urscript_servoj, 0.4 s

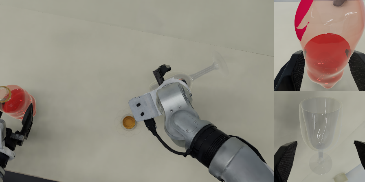R joints -99 -40 100 5 6 29 50, 382 -65 79, 41 1 -91, 73 60 33, 81. L joints 21 18 18 -39 -26 25 -5, 264 250 94, 98 1 -21, 1 -100 -1, 55. Camera 150 -38 847, 26 6 -96, 23 -97 0
servoj([-1.7308, -0.7046, 1.7463, 0.0827, 0.1111, 0.5147, 0.8668]) # right
rq_move(4) # right
servoj([0.3684, 0.3136, 0.3200, -0.6795, -0.4533, 0.4356, -0.0956]) # left
rq_move(85) # left

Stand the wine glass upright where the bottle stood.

servoj([-1.7400, -0.6898, 1.7777, 0.1030, 0.0882, 0.4930, 0.8940]) # right
rq_move(0) # right
rq_move(211) # left
